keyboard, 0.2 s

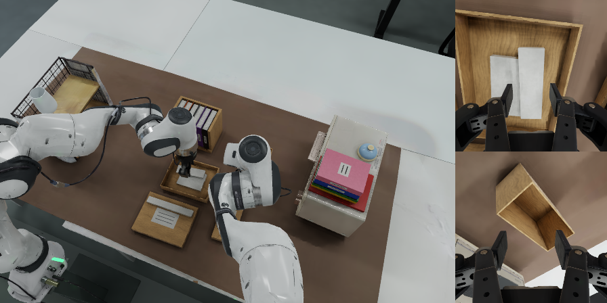R 96 996 516, 10 94 33, -55 -22 80, 55. L -150 1141 583, -1 100 -1, 22 1 98, 51. Camera 1189, 0 87 50, 100 0 0

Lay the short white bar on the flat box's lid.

L> f5
